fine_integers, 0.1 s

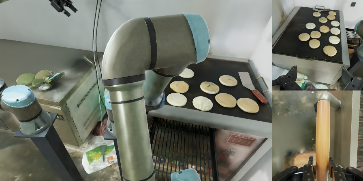R -377 -516 83, 34 -8 -94, 91 -21 35, 32. L 478 76 582, -6 -69 -72, -100 9 0, 87. Camera -530 -344 849, 76 5 -65, 4 -100 -2
-37716,-51648,8264,22268,17698,3166,3177,47842,7621,58250,16873,-18362,6761,8735

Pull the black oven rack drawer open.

-38398,-51471,10075,22281,17709,3160,4103,47844,7606,58251,16852,-18364,6766,8736
